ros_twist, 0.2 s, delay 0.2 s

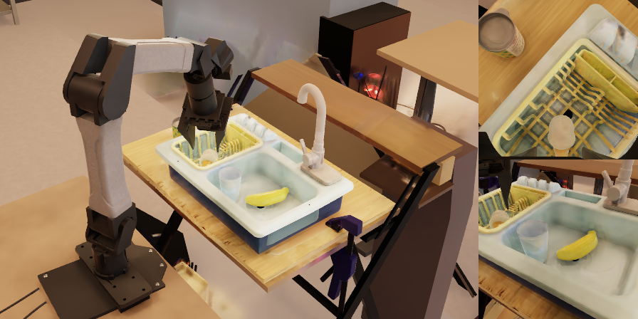R 307 117 102, 30 25 -92, 66 -75 1, 55. Camera -317 -825 826, 50 66 -56, 80 -61 0

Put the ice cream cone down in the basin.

twist: {linear: {x: 0.022, y: 0.011, z: -0.052}, angular: {x: 0.00, y: 0.00, z: 0.00}}
gripper: {position: 0.055}
